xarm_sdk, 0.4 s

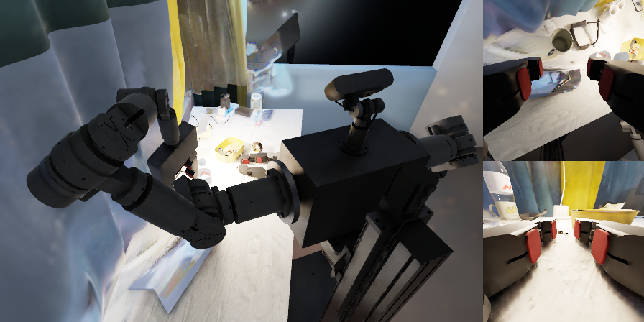R 578 99 21, 44 90 -5, 90 -44 -1, 50. L 324 421 221, 31 -2 -95, 60 -78 21, 106. Camera -431 449 981, 71 -25 -66, -33 -94 0
right.set_servo_cartesian([577.9, 98.7, 20.7, -168.2, -87.1, 51.9])
right.set_gripper_position(402)
left.set_servo_cartesian([323.6, 421.0, 220.8, 167.8, -13.1, 40.3])
left.set_gripper_position(850)

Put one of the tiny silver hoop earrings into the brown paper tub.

right.set_servo_cartesian([580.5, 103.1, 22.2, -168.6, -87.4, 52.4])
right.set_gripper_position(448)
